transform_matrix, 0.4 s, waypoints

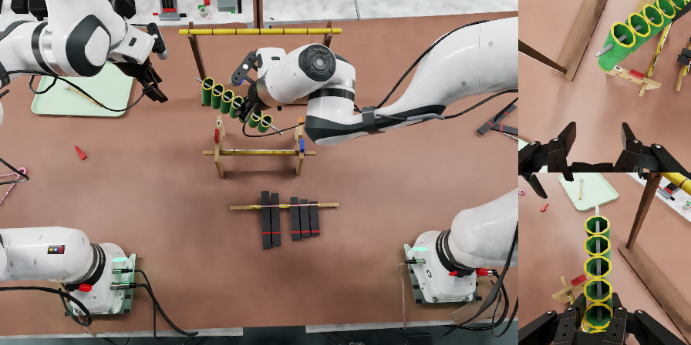R 396 59 294, 32 44 -84, 84 -54 4, 39. L 441 288 320, 5 -19 -98, -94 -33 2, 64. Camera -90 16 1039, 36 1 -93, -3 -100 -2
right matrix: 0.442 0.839 0.317 0.396 0.718 -0.543 0.436 0.059 0.538 0.035 -0.842 0.294; gripper: 0.039
left matrix: 0.324 -0.945 0.048 0.441 -0.925 -0.327 -0.195 0.288 0.200 0.019 -0.980 0.320; gripper: 0.064

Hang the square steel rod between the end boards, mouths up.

right matrix: 0.364 0.924 0.118 0.408 0.861 -0.382 0.335 -0.007 0.355 -0.020 -0.935 0.270; gripper: 0.000
left matrix: 0.800 -0.598 0.049 0.436 -0.597 -0.802 -0.032 0.280 0.058 -0.004 -0.998 0.298
